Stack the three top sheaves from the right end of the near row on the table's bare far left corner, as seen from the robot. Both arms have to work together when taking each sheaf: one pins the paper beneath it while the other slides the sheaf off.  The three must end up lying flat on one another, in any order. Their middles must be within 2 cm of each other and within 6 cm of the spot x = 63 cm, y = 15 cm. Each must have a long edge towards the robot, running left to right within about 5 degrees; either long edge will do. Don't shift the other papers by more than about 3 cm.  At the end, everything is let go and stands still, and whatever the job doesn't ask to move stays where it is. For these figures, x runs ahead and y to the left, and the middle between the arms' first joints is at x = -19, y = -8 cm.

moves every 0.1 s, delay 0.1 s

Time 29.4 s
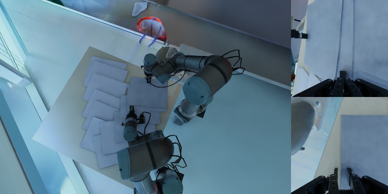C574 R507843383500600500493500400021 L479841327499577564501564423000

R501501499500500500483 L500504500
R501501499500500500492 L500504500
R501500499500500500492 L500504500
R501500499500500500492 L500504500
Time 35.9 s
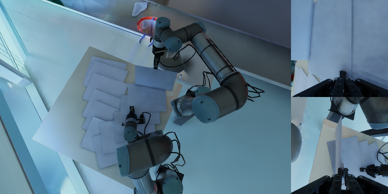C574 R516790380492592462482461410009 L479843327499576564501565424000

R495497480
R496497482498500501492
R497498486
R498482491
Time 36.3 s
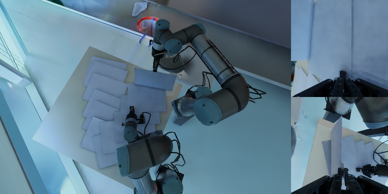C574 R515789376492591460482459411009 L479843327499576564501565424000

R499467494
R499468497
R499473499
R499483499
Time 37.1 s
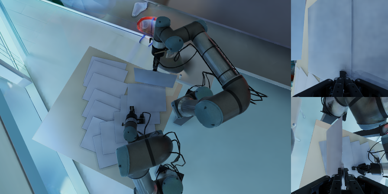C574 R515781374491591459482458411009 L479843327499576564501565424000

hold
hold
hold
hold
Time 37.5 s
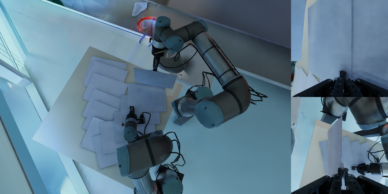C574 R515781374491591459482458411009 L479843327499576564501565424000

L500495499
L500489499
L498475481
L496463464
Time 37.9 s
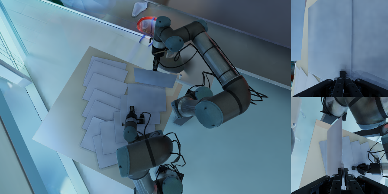C574 R515781374491591459482458411009 L479842327499577564502564423000

L494453447
L493448436
L493446430
L493445427
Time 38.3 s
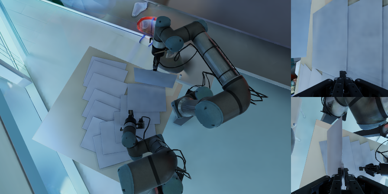C574 R515781374491591459482458411009 L477832316499577564502564423000

L495458444
L495458443
L495457442
L496466454
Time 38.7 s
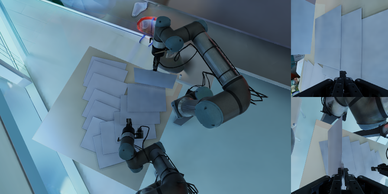C574 R515781374491591459482458411009 L476820301499577564502564423000

L498476466
L499487480
L500494490
L500497495
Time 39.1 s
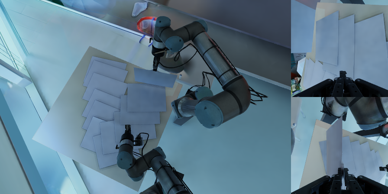C574 R515781374491591459482458411009 L475813292499577564502564423000

L500499498
hold
hold
hold
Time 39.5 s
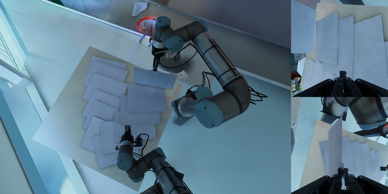C574 R515781374491591459482458411009 L475813291499577564502564423000

hold
R499500501
R497499503500501499492
R494498506501502498492
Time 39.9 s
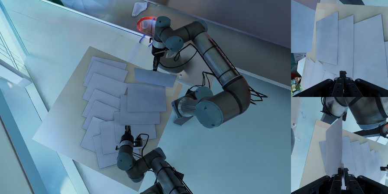C574 R515781374491591459482458411009 L475813291499577564501564423000

R489497511503503497492
R484496516504505495492
R479495521506506494492
R473494525507508493492
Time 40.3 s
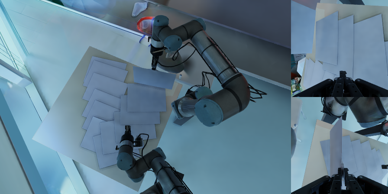C574 R513780376493592461479460411009 L475813291499577564501564423000

R467493529509510493492
R459493532510511493492
R452492534512513493492
R444492535513515493492
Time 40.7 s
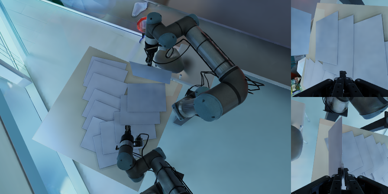C574 R505779382495594467470468410009 L475813291499577564501564423000

R436492536514516494492
R427492535515518495492
R419493533516520496492
R410493530517521498492
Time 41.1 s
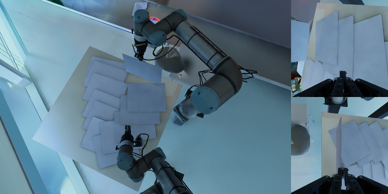C574 R491777391497598479457480412009 L475813291499577564502564423000

R402494525517523500492
R394495519517524503492
R387496512517525505492
R381496504516526508492
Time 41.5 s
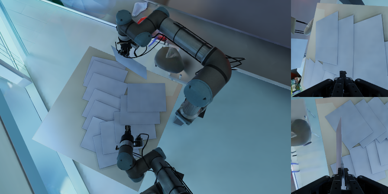C574 R468776397496600493441492420009 L475813291499577564501564423000

R376497495516527510492
R372499485514527513492
R369500475513528515492
R400501477509521513492
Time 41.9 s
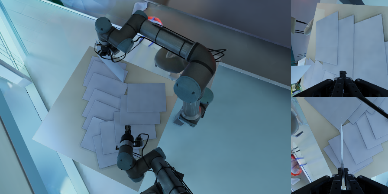C574 R439775397489599508425497434009 L475813291499577564501564423000

R399501469508521515492
R398502460507522517492
R390503449506524519492
R385505437504525522492
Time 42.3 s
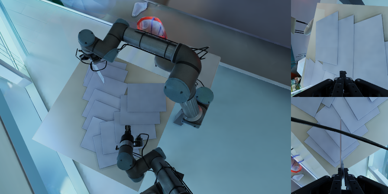C574 R414775390479596519414491449009 L475813291499577564501564423000

R411504447502519518492
R412505439501519520492
R414506432499519521492
R411507420497521524492
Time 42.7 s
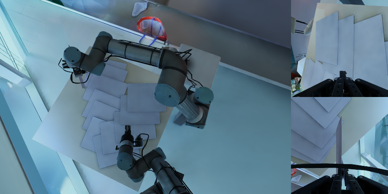C574 R390777376468591526409478465009 L475813291499577564502564423000

R410509410495522526492
R413510402493522527492
R436508423494516520492
R442508420493515520492
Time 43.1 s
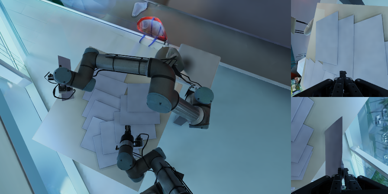C574 R369779356455584530411459482009 L475813291499577564501564423000

R447509418492514520492
R449510412491515521492
R451510407489515522492
R457511407488514522492
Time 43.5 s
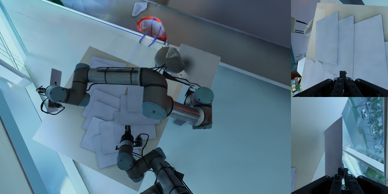C574 R356781336446578531417444496009 L475813291499577564501564423000

R463510410488513521492
R469510415488511519492
R475509423488510517492
R481508432489508515492
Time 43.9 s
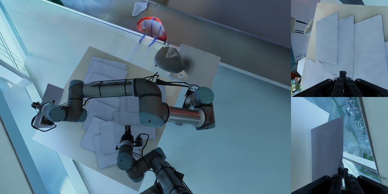C574 R345784312435570530430430512009 L475813291499577564501564423000

R486507443491507512492
R490506455492505510492
R493504468495504507492
R496503480496502505492
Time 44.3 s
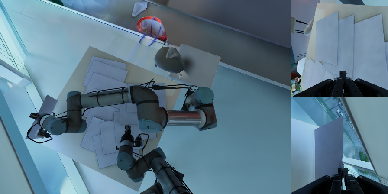C574 R343785300431566529437425521009 L475813291499577564501564423000

R497501488498501503492
R498501494
R499500497
hold
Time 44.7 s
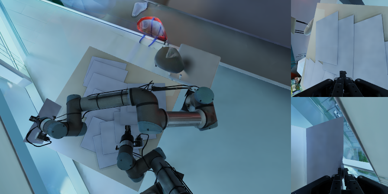C574 R342786297429565528440424523009 L475813291499577564501564423000

hold
hold
hold
hold
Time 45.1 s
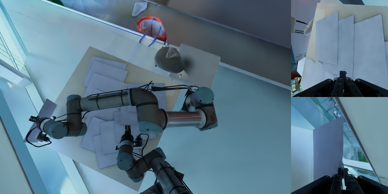C574 R342786296429564528440423524009 L475813291499577564501564423000

R504505498499500498492 L502503501
R508509497499500497492 L504506502
R513513495498500495492 L506509503
R514511494498500495492 L507510504
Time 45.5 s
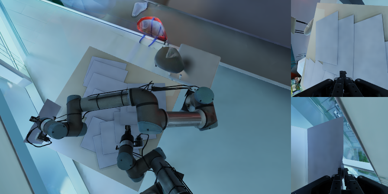C574 R342787296429565528439424524009 L475813291499577564501564424000

R517507493497500494492 L507510504
R519505492497500493492 L507510504
R521503491497500492492 L506510503
R523502491496500491492 L506510503
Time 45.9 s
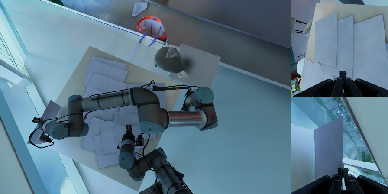C574 R346790295433569527436428525009 L477816292499577564501564424000

R523501491496500491492 L506509503
R524501491496500490492 L506509503
R524501490496500489492 L506509504
R525502490495500488492 L507509504
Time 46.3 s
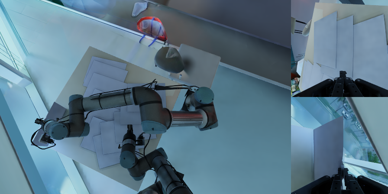C574 R351791293438575525431434528009 L478818293499577564501564424000

R525502490495500488492 L507510504
R524502490495500488492 L507509504
R524502491495500488492 L506510503
R524502490495500488492 L506509503
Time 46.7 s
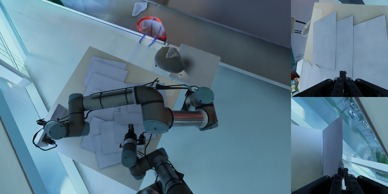C574 R357792290446581522424442530009 L480820294499577564501564424000

R524501490495500488492 L506510503
R524502490494500488492 L506510503
R523502491495500488492 L506509504
R523503491495500488492 L506509504
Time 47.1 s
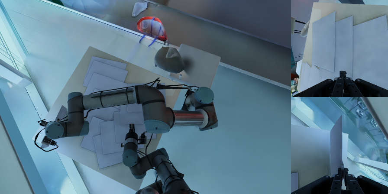C574 R363793288455587518419451532009 L481822295499577564501564423000

R523505492495500488492 L507509504
R523506492495500488492 L507509503
R523506492495500488492 L507510503
R523507492495500488491 L506509503
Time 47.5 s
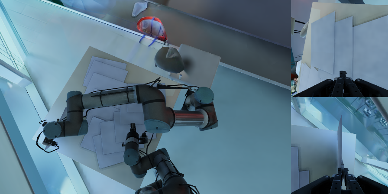C574 R368795286464592515414461534009 L482824296499577564501564423000

R523507492495500489491 L506510503
R523508492495500490491 L506509504
R523509492496500491491 L506509504
R522509493496500491492 L506509504
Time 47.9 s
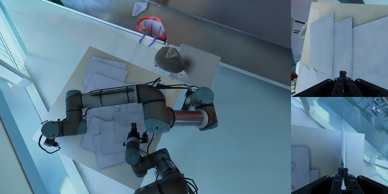C574 R374797283473596511411471535008 L484827297499577564501564423000

R522509493496500491492 L506509503
R519512493497500492492 L507510503
R517514494497500493492 L507510503
R515517495497501494492 L507510504
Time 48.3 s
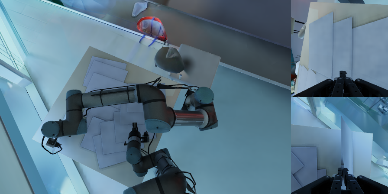C574 R378800282479597508409478536008 L485829298499577564501564423000

R514518495497501494492 L507510504
R512517496498500495492 L506509504
R508517498498500496492 L506509503
R503519500499500497492 L506509503
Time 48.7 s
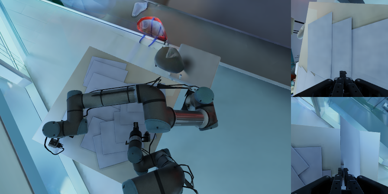C574 R381804280484598507408483536008 L487831298499577564501564423000

R500522502 L506509503
R497524503 L506509503
R496525503 L506509503
R495525503 L506509503
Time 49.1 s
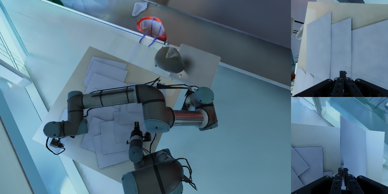C574 R381809280486599506408485536008 L488833299499577564501564423000

R494525503 L506509504
R494525504 L506510504
R494525504 L507510504
R494524504 L507509503
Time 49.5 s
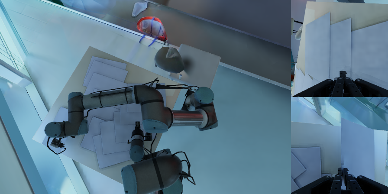C574 R380815281486599506408485536008 L489835300499577564501564423000

R494524504 L505507502
R494524504 L504505501
R494524504 L502503501
R493524504 L501502500
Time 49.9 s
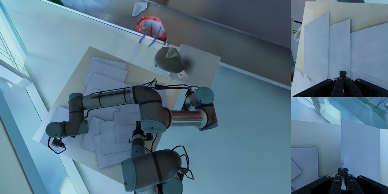C574 R378820282486599506408485536008 L490837301499577564501564424000

R493524504
R493524504
R493523503
R493521503
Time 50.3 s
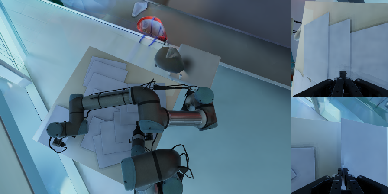C574 R377826282486599506408485536008 L490837301499577564501564423000

R494520503500500501492
R494518503
R494516503
R496515503
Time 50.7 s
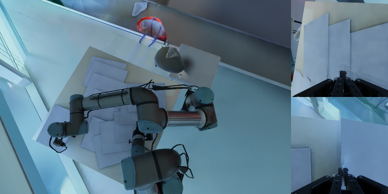C574 R375831283485599506408484536008 L491837301499577564501564423000

R496514503
R497512503
R497511503
R497510503
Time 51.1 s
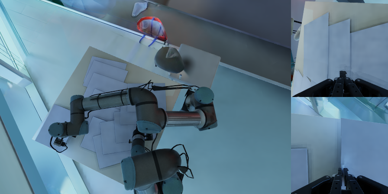C574 R374834283485599506408484536008 L491837301499577564501564423000

R497509503
R497508503
R497507503
R497506502500500501492
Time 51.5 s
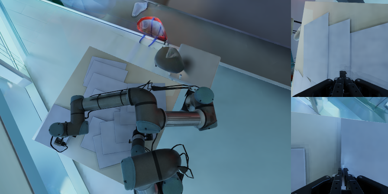C574 R374837283485599506408484536008 L491838301499577564502564423000

R497506502
R498505502
R499506502
R499506502
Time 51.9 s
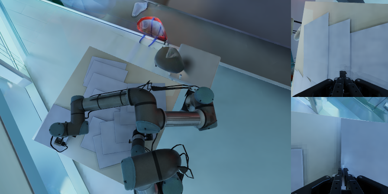C574 R373838283484599506408483536008 L491837301499577564502564423000

R499505502
R499505502
R499505502
R499504502
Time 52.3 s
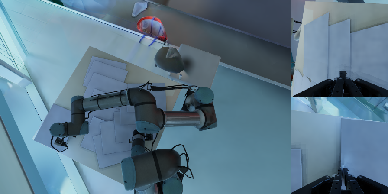C574 R373839284484599506408483536008 L491837301499577564501564423000

R499504502
R499503502
R499503502
R498504502
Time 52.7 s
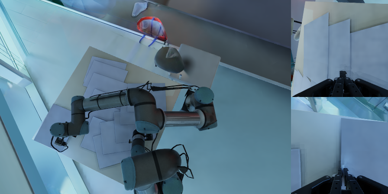C574 R373840284484599506408483536008 L491837301499577564501564423000

R499503502
R499502502
R499501502
R499500502
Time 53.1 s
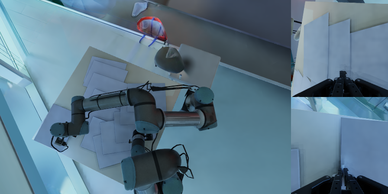C574 R372841284484599506408483536008 L491837301499577564501564423000

hold
hold
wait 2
R501498500500500500517
R501496500500500500517
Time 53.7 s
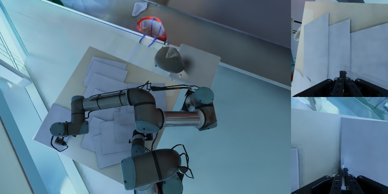C574 R372841284484599506408483536008 L491837301499577564501564423000

R503485499500500500517
R505473498500500500517
R507461497500500501514
R508453496
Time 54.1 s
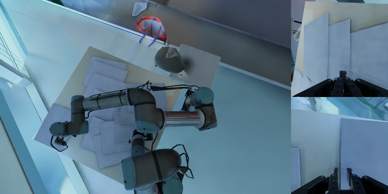C574 R373837284485599506408483536025 L491837301499577564501564423000

R507462496
R506473496
R504483497
R503491497
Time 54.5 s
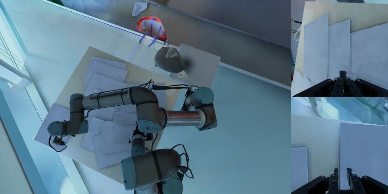C574 R374830284484599506408483536024 L491837301499577564501564423000

R502494498
R501496498
R501497499
hold
